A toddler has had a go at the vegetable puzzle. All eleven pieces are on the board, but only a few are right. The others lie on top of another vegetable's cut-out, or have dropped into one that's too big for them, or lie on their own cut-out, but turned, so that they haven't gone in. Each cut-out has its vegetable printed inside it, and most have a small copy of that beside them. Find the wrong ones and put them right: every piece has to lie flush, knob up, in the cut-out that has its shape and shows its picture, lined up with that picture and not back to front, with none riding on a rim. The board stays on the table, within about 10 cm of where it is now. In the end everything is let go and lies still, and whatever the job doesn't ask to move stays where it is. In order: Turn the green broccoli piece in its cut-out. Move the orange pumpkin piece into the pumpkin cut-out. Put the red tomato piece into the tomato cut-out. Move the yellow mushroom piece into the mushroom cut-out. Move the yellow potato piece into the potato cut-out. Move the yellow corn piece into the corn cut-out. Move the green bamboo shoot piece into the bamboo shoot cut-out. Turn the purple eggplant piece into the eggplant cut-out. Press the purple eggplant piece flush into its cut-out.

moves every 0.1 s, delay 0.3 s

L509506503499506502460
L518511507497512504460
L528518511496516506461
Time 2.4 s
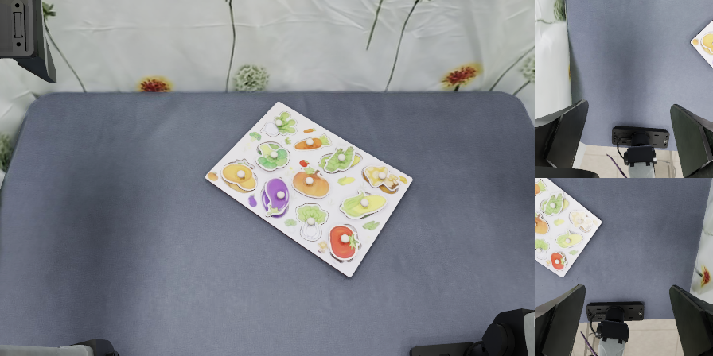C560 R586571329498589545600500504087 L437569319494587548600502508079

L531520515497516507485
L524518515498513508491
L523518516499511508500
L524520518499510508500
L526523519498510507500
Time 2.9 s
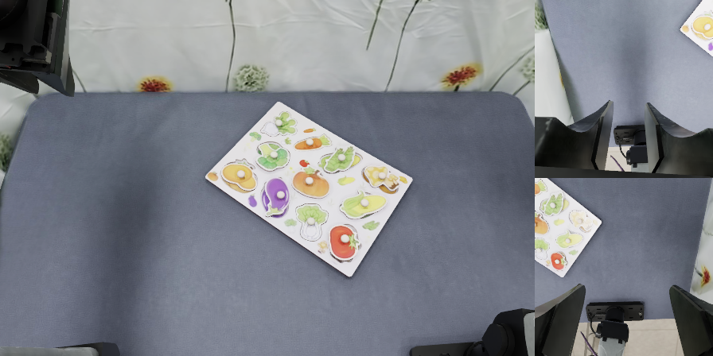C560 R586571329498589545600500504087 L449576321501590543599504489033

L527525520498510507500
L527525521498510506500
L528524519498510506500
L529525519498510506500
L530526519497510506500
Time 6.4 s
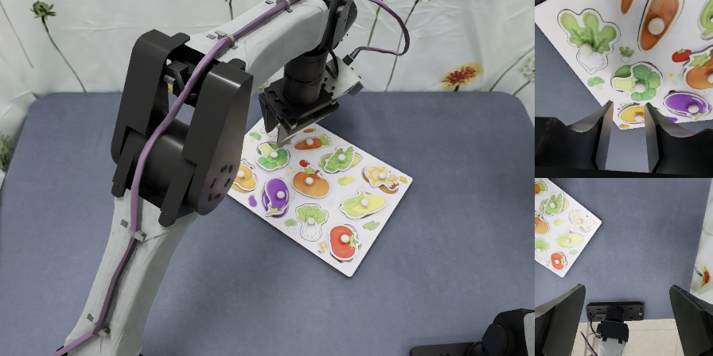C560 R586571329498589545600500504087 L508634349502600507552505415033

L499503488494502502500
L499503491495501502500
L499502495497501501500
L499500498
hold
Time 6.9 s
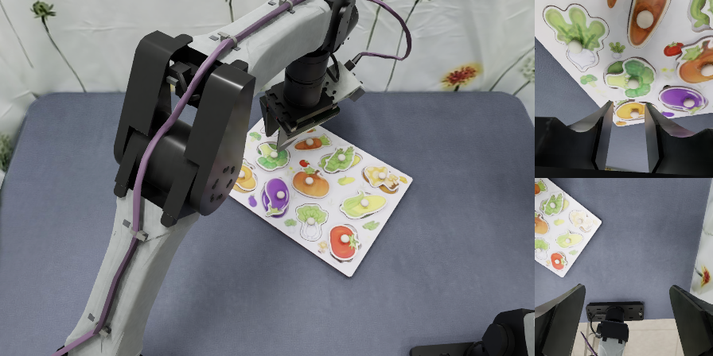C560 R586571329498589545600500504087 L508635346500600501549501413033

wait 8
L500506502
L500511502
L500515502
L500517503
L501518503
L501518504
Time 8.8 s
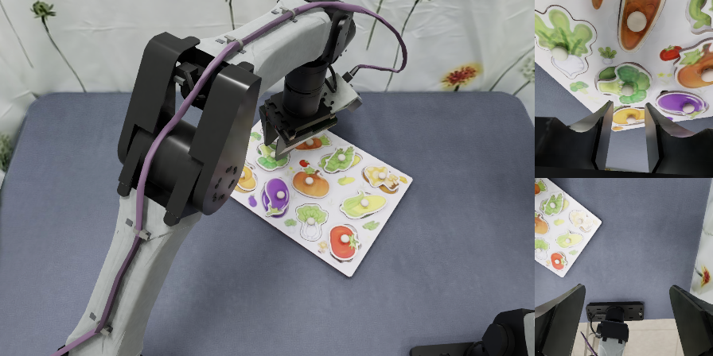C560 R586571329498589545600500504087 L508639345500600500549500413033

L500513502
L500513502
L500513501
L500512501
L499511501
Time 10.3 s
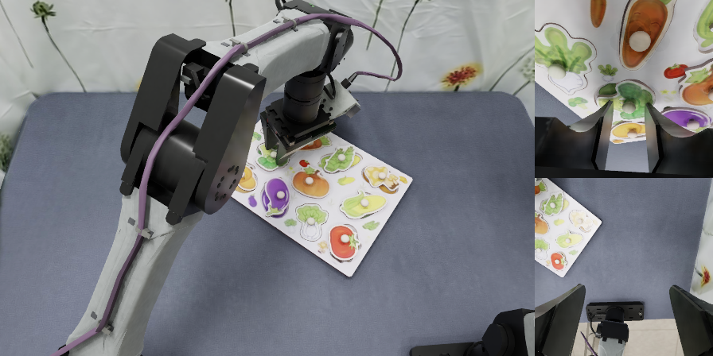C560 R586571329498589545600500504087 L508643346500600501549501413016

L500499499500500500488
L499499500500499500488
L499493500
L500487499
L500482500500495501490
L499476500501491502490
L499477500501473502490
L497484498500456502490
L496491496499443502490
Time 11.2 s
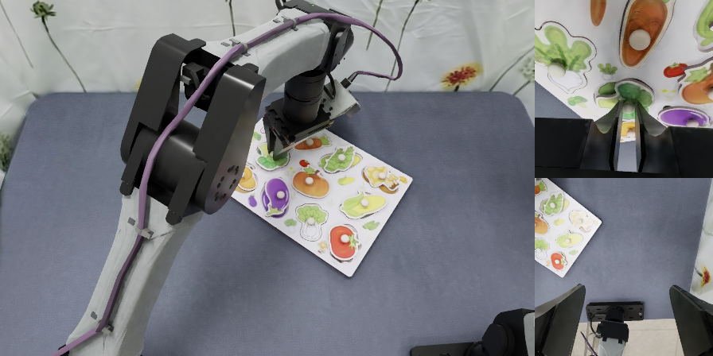C560 R586571329498589545600500504087 L509641346501600502551501414013

L494496496498436501490
L492498498498433501490
L493497499499431501490
L495497498499431501490
L496496497499430501490
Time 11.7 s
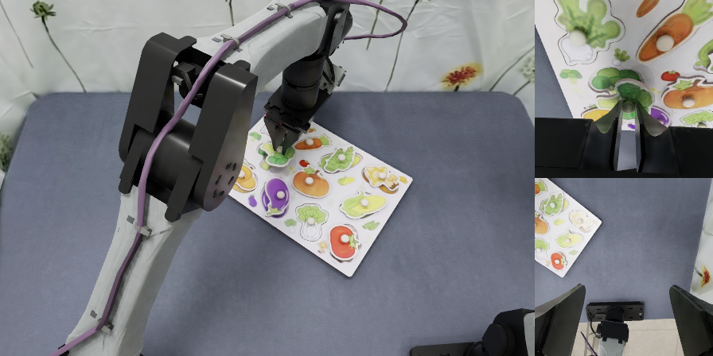C560 R586571329498589545600500504087 L510638346501600503594500465013

L498491501501430500490
L500485507505430500490
L497477515510441501490
L493475520512452502490
L493475521511469502490
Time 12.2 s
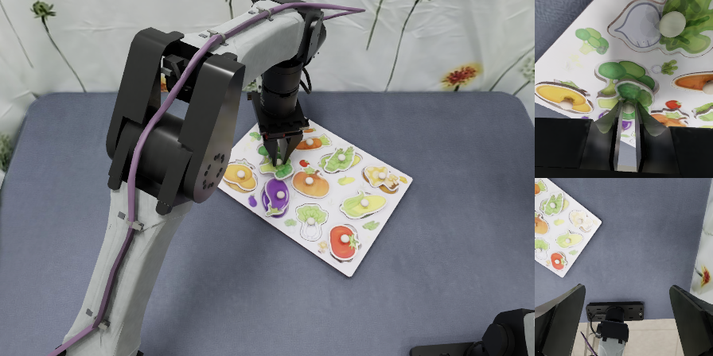C560 R586571329498589545600500504087 L508643342497600494590505544013

L491480520511474504490
L490484517511477505490
L490486516511479505490
L491487514510485504490
L492488514510490503490
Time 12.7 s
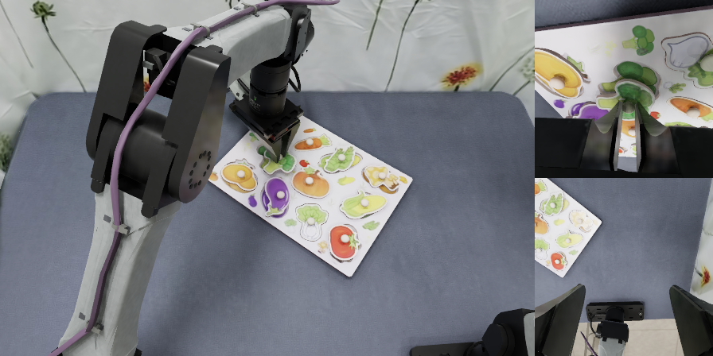C560 R586571329498589545600500504087 L507642345495600497569506572013

L492490513509493503490
L492492513508495503490
L492493513508496503490
L492493512507497503490
L491492512507497504490
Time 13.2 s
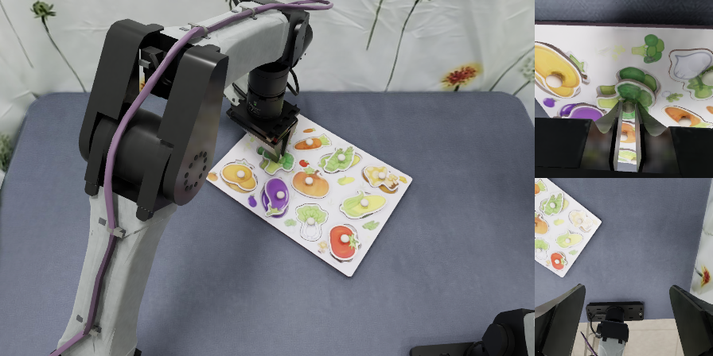C560 R586571329498589545600500504087 L507643345494600499561504579013

L491492512507497504490
L492493512507497504490
L492493512507497504490
L491493511506498504490
L492493510506499503490
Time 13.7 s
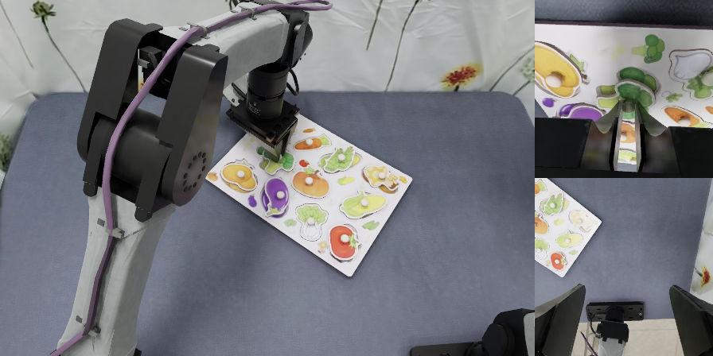C560 R586571329498589545600500504087 L507643345494600499560504580013

L494493507504499502490
L497494504
L500494501
L502494500
L502494500
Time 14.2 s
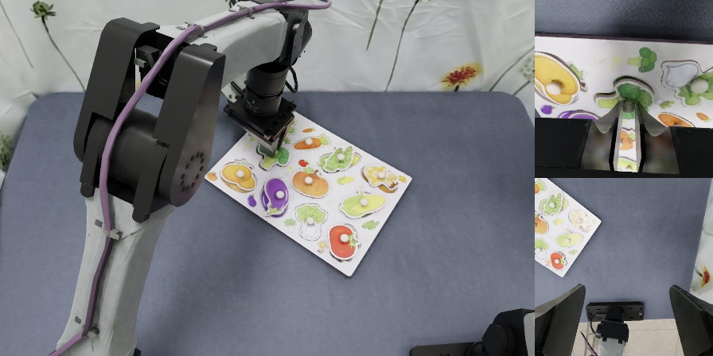C560 R586571329498589545600500504087 L504643349490599505558502581013

L502494500
L502494499
L502494499
L503496499
L503498498
L503499498
L503500497
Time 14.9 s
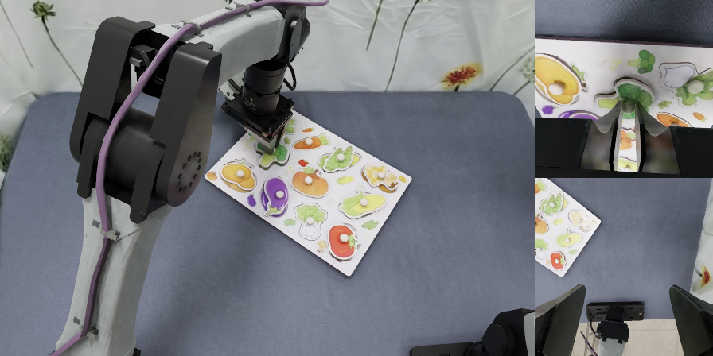C560 R586571329498589545600500504087 L504641349490599506558501582013

L502500497
L502501496
L502501496
L502502496
L501503497
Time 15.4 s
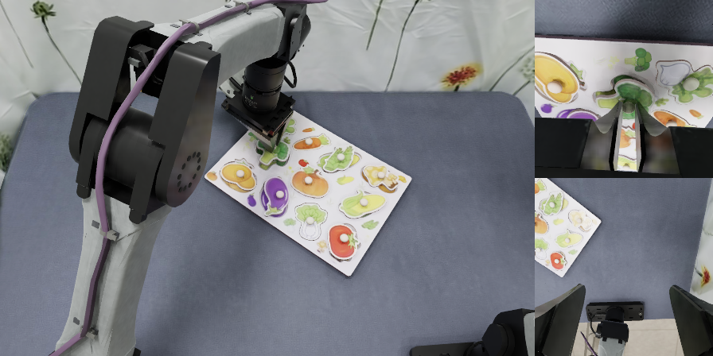C560 R586571329498589545600500504087 L504641350490599506558500582013

L501503497
L501503498
L501502498
L500503499
L499505498499500501508
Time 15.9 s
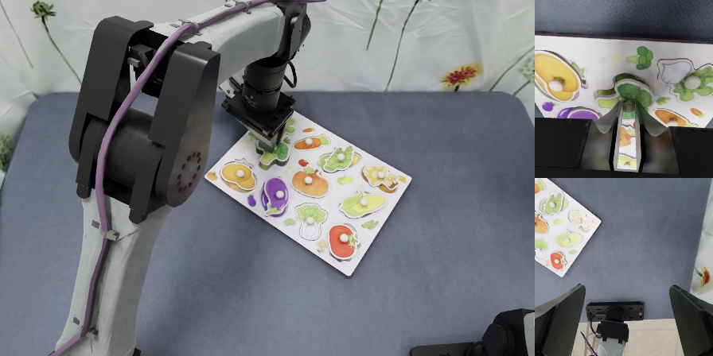C560 R586571329498589545600500504087 L504641349491599506558501582013

L498508498498500501500
L498511497
L498512497497500501500
L499512497497500501500
L499512497497500501500
L499511497497501501500
L498512497497501502500
L499512497498501502500
L499511497
L498510498
L498508498
L499506499
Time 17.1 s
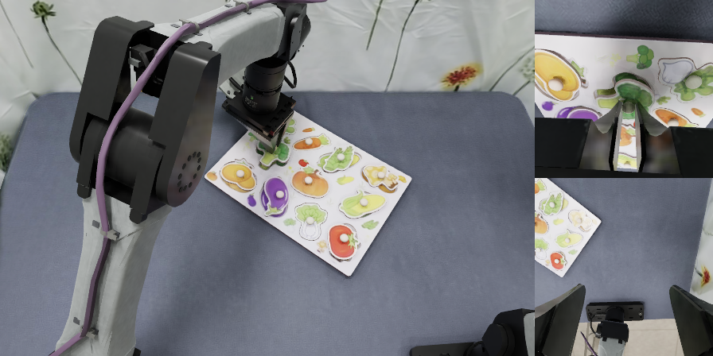C560 R586571329498589545600500504087 L505642349491599505558502582013

L499502499
L499502499
L499502499
L499502499
L499502500
L499502500
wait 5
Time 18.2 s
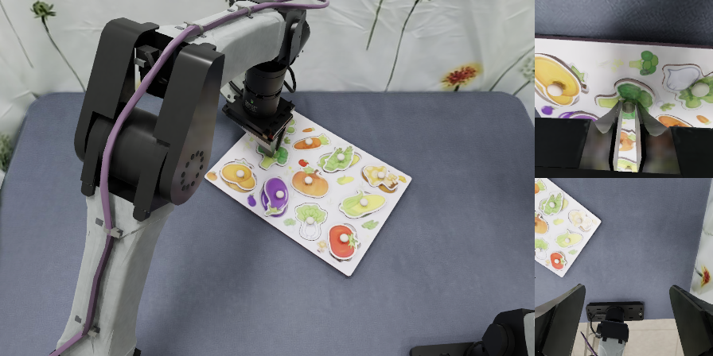C560 R586571329498589545600500504087 L504643348490599503558503581013

L498499499
L496498499
L497498499
L497498498
L498497498
L498497498
L498497498
L498497498
L498500498
L498502498
L498502498
L498502498
L498502498
L498502498
L498502498
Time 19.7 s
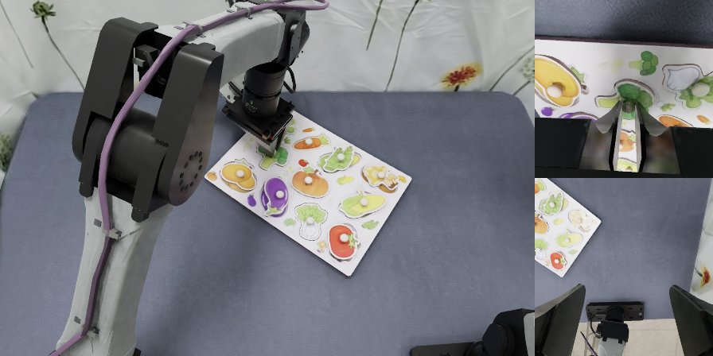C560 R586571329498589545600500504087 L504643348491599504558502581013

L498501498
L498501498
L498502498
L498501498
L498502498
L498501498
L498501498
L498502498
L497499498
L496497498
L496497499
L497498499
L497498499
L497497499
L497497499
L497497499
L497499499
L497501499
L497501499
L498501499
L498500500
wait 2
L498500500
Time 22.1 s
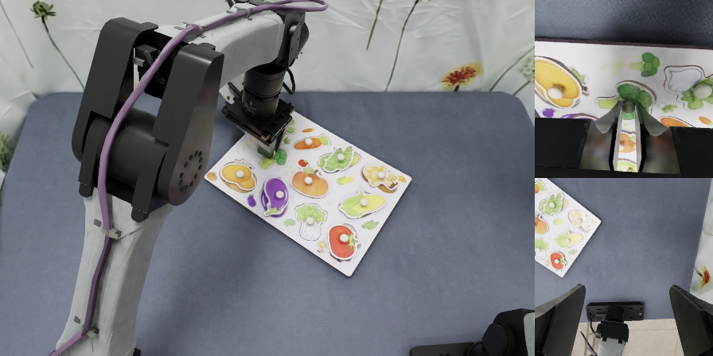C560 R586571329498589545600500504087 L504644348490599504559503581013

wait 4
L499500500500500500520
L499500500500500500520
L500499501500500500513
L504499506503499499500
L504499507503500499500
L504499507503499499500
L504491506503500499500
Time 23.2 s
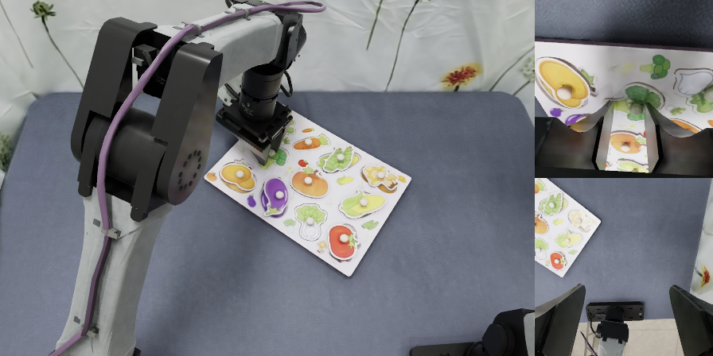C560 R586571329498589545600500504087 L503644346489599501559506581032

L504483506503500498500
L505476505502501498500
L507470503502501497500
L517468491501503496500
L527471478499505496500
L524474478498504496500
L532474472498505494500
L535476469498504493500
L529478472498502493500
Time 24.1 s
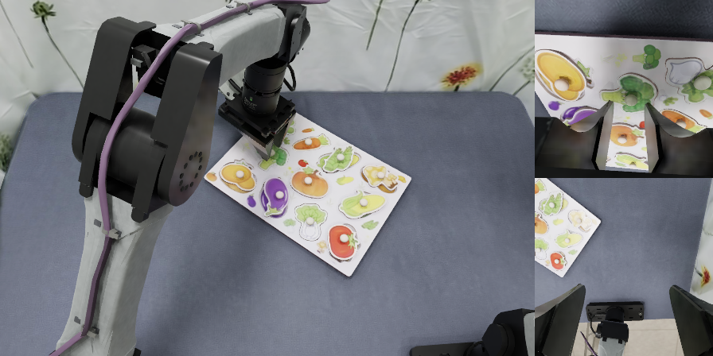C560 R586571329498589545600500504087 L506641346490599502561505579032

L529483473498503493500
L527486477499502492500
L526488480499502492500
L525490486501502491500
L523490493502502491500
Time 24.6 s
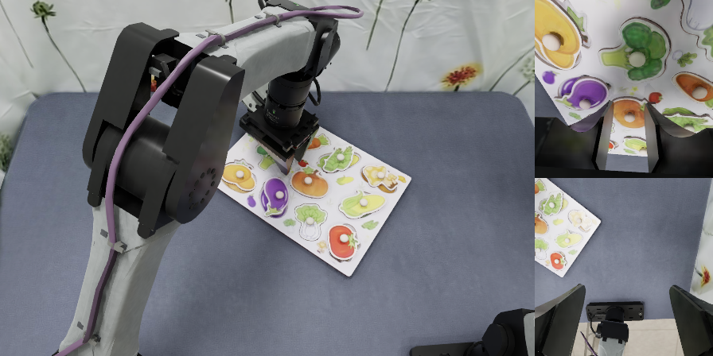C560 R586571329498589545600500504087 L513640337491600499565507576032

L519491496503501491500
L518490499503501491500
L517491499503501492500
L517494499502501492500
L517496499502501492500
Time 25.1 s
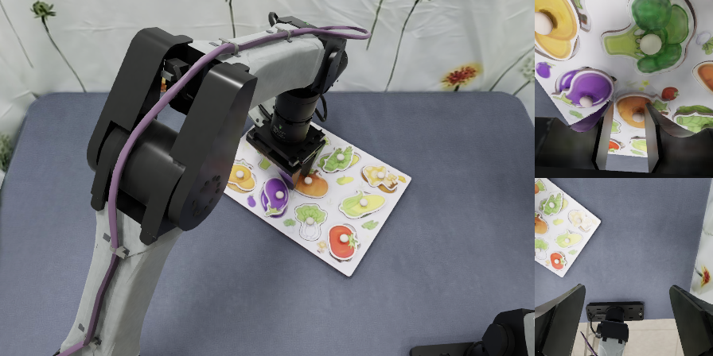C560 R586571329498589545600500504087 L516643334492600498566506574032

L517498499502501493500
L517498499501501493500
L516497498501501493500
L516497498501501493500
L516497498501501493500
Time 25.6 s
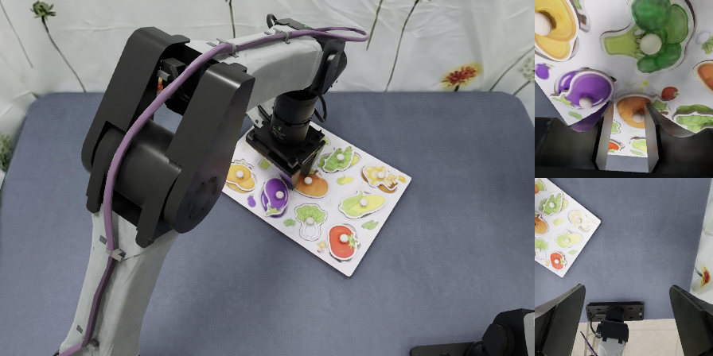C560 R586571329498589545600500504087 L516643334493600499566505575032

L516497498500501493500
L516497498500501494500
L515498498500501494500
L511498498500501497500
L504497498
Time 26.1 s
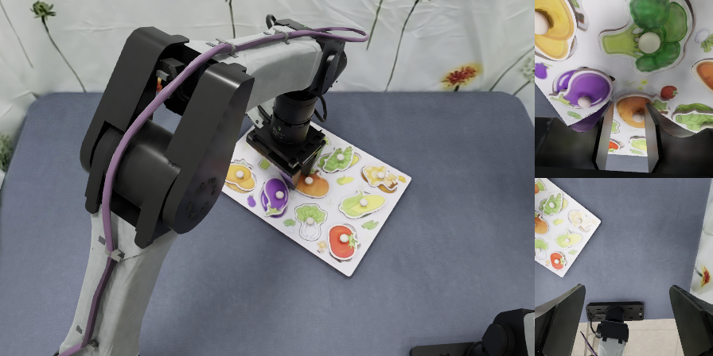C560 R586571329498589545600500504087 L517643334496600500567503575032

L500497499
L497497500
L497497500
L497497500
L497497500
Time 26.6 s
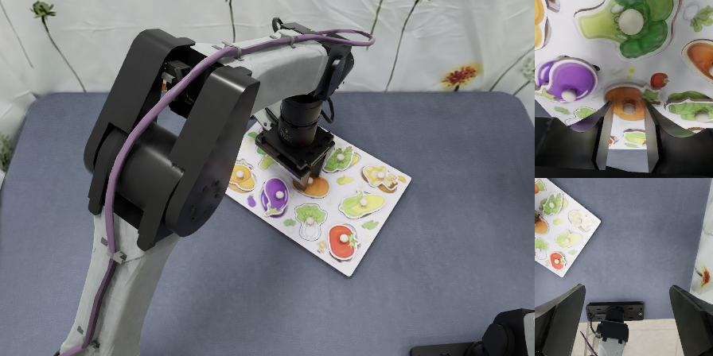C560 R586571329498589545600500504087 L521643333500600500568500574032

L497497500
L498498500
L498498500
L499498500
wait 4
L500500501500500500467
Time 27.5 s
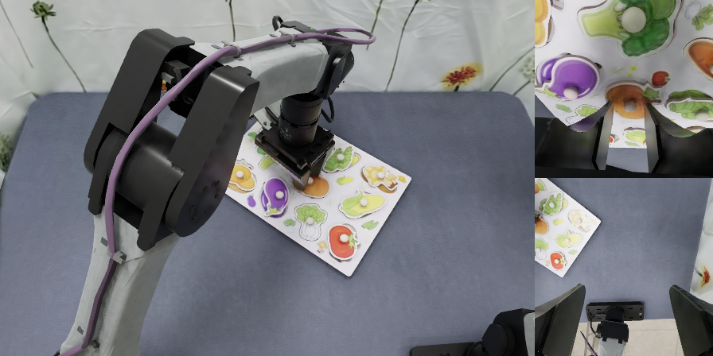C560 R586571329498589545600500504087 L520643333499600499568501574032

L500500501500500500467
L500500501500500500484
L500501500500500500487
L499501499500500500487
L499501500500500500487
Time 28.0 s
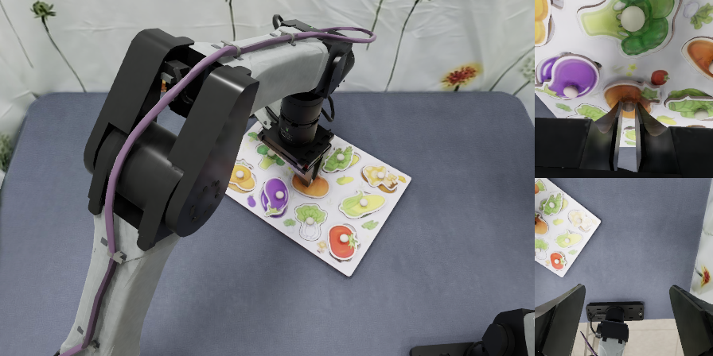C560 R586571329498589545600500504087 L521642333500600500568501574013

R492507497497500500460 L499493500
R484514494494500500460 L500485499
R475523489492501500462 L499480498
R470526487492502500484 L497477498
R475521488495504499491 L495479496
R476517489498505499500 L488479491
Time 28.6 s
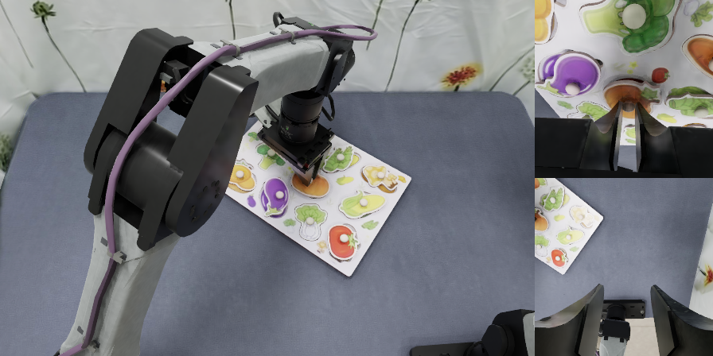C560 R580577327496593537600501507038 L520640333499600499568501574013

R476517489500506499500 L482478487
R472521487499505499500 L475479482
R480514492500505500500 L479486487
R481515494500506500500 L476492487502500498490
R479518493500506500500 L472497484
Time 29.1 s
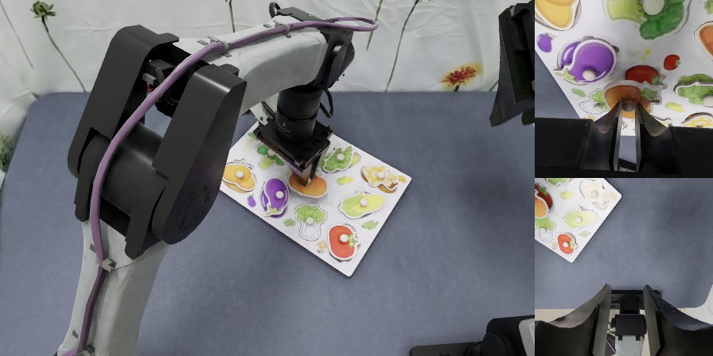C560 R570587321497596528600501507033 L517636328498600498567503574013

R474524489498505499500 L466498479503500498490
R479516491500504500500 L477495489505501497490
R481516494500505500500 L480494492506502496490
R479520494500505500500 L478497491506502496490
R474526490498504499500 L470500483505502497490
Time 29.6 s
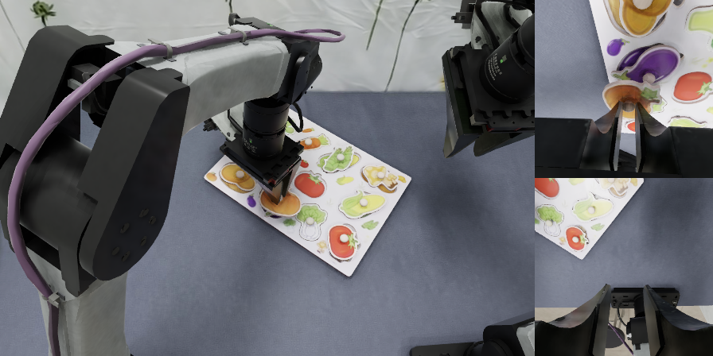C560 R559597317498598522600501506033 L504634319497600495565506576013

R480520492499504500500 L477498489505501497490
R481521494498505500500 L478497490506502497490
R480526495497505499500 L477499489505502497490
R474533492495504499500 L469501482504502498490
R480527494496504498500 L477500488504502498490
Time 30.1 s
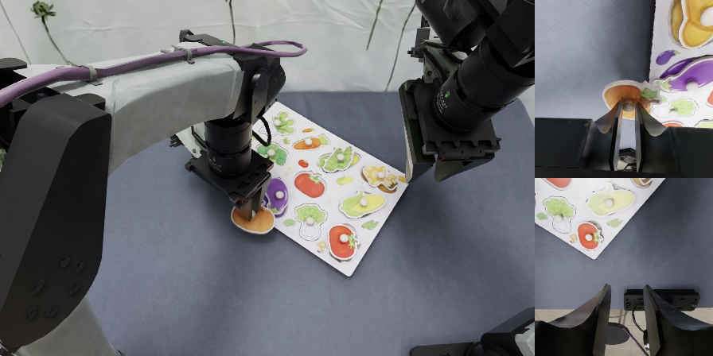C560 R551606313498598519600501505033 L494633311498600496565504576013

R482528495496505499500 L480500491505503498490
R481530495496505499500 L481501491505503498490
R479536492494503499500 L476502487504502498490
R482530492495503499500 L481501491504502498490
R486527494495503500500 L487503495504503498490
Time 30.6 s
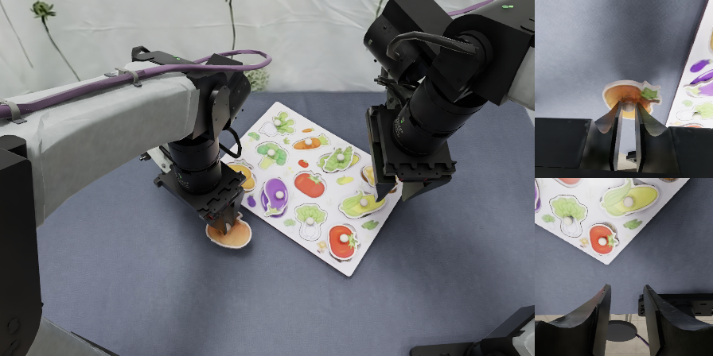C560 R543615311499599514600500504033 L485633305498600496564504577013

R487523495496503501500 L492506497504503498490
R489524494494503500500 L493507497503503499490
R490523493494502500500 L494506499504502498490
R492518493494502500500 L496504502505502498490
R494515493494501500500 L497504502504501498490
